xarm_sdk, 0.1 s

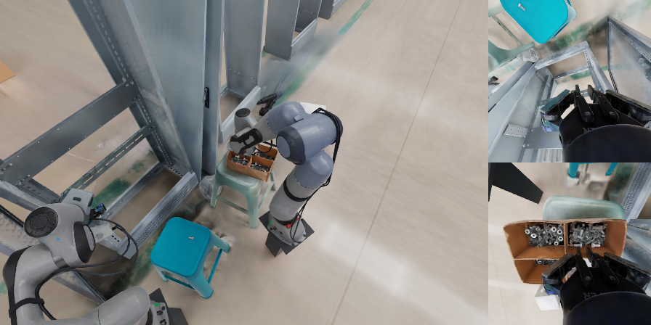R 400 -424 106, 0 -2 -100, 83 56 -1, 20. L 344 309 373, 45 1 -89, 2 100 2, 26. Camera -227 20 1208, 44 -31 -84, -58 -82 0
right.set_servo_cartesian([400.2, -424.3, 105.6, -179.2, 1.1, 123.9])
right.set_gripper_position(193)
left.set_servo_cartesian([344.0, 308.7, 373.0, 178.8, 26.6, 178.3])
left.set_gripper_position(256)

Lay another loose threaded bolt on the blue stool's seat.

right.set_servo_cartesian([399.6, -422.8, 100.2, -179.7, 0.2, 123.1])
right.set_gripper_position(188)
